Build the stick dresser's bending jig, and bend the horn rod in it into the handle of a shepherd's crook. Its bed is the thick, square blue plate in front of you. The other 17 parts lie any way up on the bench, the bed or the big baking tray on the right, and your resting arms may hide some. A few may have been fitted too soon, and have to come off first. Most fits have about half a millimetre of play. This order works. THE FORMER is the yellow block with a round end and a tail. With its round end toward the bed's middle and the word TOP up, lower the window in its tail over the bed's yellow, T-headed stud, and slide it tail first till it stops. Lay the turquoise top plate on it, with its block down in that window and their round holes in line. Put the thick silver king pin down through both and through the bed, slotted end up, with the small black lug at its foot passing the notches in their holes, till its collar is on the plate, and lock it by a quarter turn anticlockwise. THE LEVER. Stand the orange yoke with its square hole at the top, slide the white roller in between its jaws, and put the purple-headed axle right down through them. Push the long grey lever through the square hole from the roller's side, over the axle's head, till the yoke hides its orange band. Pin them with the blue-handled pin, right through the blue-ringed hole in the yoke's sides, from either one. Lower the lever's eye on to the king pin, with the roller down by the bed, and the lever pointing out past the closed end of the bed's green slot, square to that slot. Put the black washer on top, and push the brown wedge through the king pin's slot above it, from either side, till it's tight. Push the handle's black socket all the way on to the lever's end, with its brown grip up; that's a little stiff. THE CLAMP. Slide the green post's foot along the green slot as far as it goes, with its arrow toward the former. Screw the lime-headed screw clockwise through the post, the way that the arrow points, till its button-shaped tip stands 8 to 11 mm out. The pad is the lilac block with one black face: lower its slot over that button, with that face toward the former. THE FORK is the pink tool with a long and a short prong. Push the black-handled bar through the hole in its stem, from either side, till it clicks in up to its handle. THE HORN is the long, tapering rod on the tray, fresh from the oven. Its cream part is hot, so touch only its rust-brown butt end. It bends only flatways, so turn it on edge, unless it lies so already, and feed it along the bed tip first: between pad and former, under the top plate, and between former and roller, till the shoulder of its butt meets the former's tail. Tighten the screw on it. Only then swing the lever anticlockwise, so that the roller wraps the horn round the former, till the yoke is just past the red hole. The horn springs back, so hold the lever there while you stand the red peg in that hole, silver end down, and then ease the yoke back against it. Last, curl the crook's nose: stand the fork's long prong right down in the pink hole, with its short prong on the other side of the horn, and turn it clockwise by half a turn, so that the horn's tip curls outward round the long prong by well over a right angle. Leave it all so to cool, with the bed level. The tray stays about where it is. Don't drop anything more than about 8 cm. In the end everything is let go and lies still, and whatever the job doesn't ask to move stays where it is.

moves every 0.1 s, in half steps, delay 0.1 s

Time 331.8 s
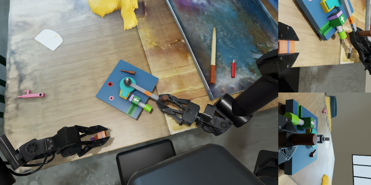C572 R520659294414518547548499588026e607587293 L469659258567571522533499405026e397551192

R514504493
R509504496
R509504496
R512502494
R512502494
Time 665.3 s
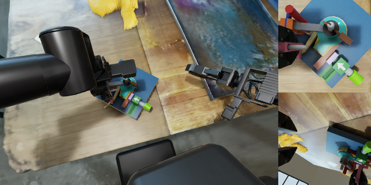C572 R548637319429547552441420491033e649567233 L469655297503600500518500402016e421547246

L497502493500530500490
L497502493500530500490
L497502493498528500490
L497502493498528500490
L497504493498530500490
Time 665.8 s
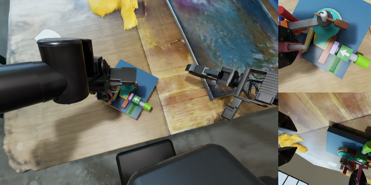C572 R548637319429547552441420491033e649567233 L469655297503600500491500400016e420546244

L497504493498530500490
L497504493498528500490
L497504493498528500490
L497504493498528501490
L497504493498528501490
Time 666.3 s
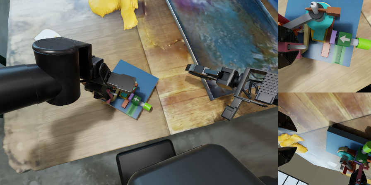C572 R548637319429547552441420491033e649567233 L469655297503600499465500406016e418546242

L496504493498530501490
L496504493498530500490
L496504493498528500490
L496504493498528501490
L496504493498528501490
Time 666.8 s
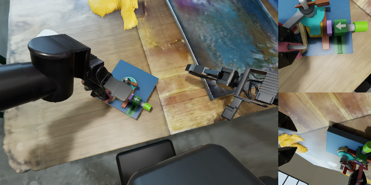C572 R548637319429547552441420491033e649567233 L469654297503600499441501420016e418546242

L496506493498528501490
L496506493496528501490
L496506493496528501490
L496508493498530501490
L494508492498530501490
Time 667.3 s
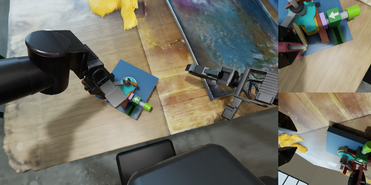C572 R548637319429547552441420491034e649567233 L469654298502600498421501438016e418547243

L494508492498528501490
L494508492498528501490
L493508494497530503490
L493508494497530503490
L493508494497530503490
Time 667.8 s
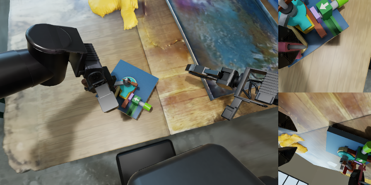C572 R548637319429547552441420491034e649567233 L470654298502600498408501461016e419549246

L493508494498530501490
L491508494498530501490
L491508494497530503490
L491508494499530504490
L491508494499530504490
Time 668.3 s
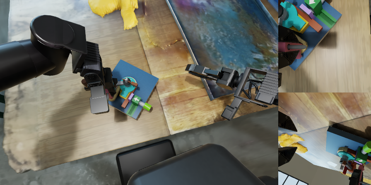C572 R548637319429547552441420491034e649567233 L470654298501600498401501487016e422550249

L491508494497530503490
L491508496497530503490
L491508496499530504490
L491508496499530504490
L489508495499530504490
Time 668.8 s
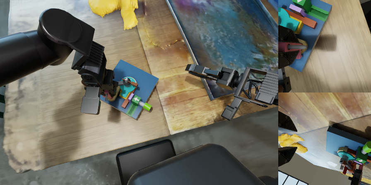C572 R548637319429547552441420491034e649567233 L470654298500600498401500513016e424552252

L489508495499530504490
L491508496497530503490
L491508496497532503490
L491508496500532502490
L489508495500518502490
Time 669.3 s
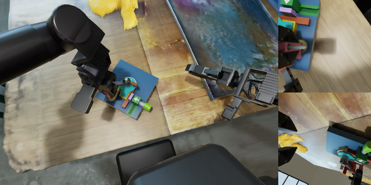C572 R548637319429547552441420491034e649567233 L470654298499600498408500540016e426554254

L488508497
L488508497
L489506495
L489506495
L488506497
L488506497
L488506497
L488508497
L488510497
L488512497
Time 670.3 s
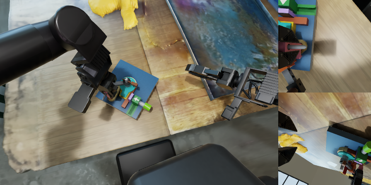C572 R548637319429547552441420491034e649567233 L470655298500600498409501541016e426556255

L488512497
L488510497
L488510497
L488512497
L488512497
L500500500500500500490
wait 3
L498502500500500500522
L498502500500500500522
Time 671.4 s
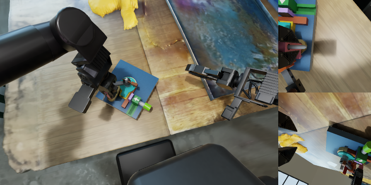C572 R548637319429547552441420491034e649567233 L470655298500600498409501541017e426556255

L500500500500500500519
L502500499500500500508
hold
hold
hold
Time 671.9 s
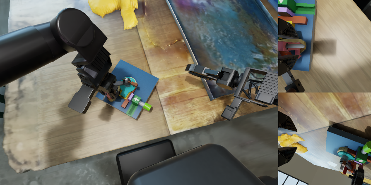C572 R548637319429547552441420491034e649567233 L470656298499600498409500541036e426555255

hold
L500492502
L500484500
L500468502
L500456502
L499450504
L497450503
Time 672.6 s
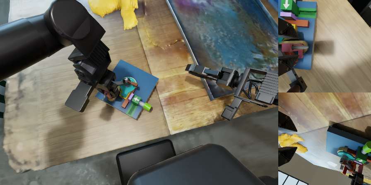C572 R548637319429547552441420491034e649567233 L470648297500600497409501541036e428551254

L497450503
L497450505
L497450505
L499450504
L499470504
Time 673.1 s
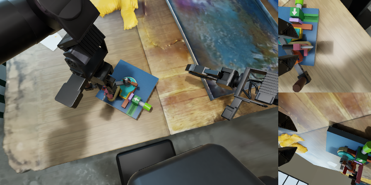C572 R548637319429547552441420491034e649567233 L470636297500600497409501541036e430546251

L497490503
hold
hold
hold
hold
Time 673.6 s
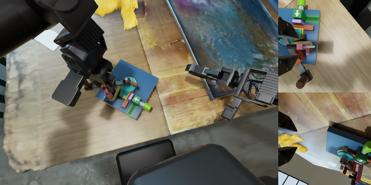C572 R548637319429547552441420491034e649567233 L470634298499600498409500541036e430544251

hold
hold
hold
hold
hold
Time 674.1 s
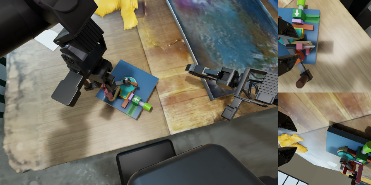C572 R548637319429547552441420491034e649567233 L470634298499600498409500541036e430544251

hold
hold
hold
hold
hold
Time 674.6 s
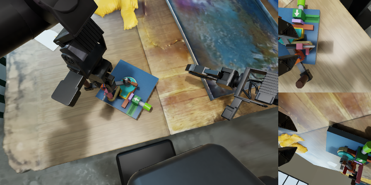C572 R548637319429547552441420491034e649567233 L470634298499600498409500541036e430544251

done
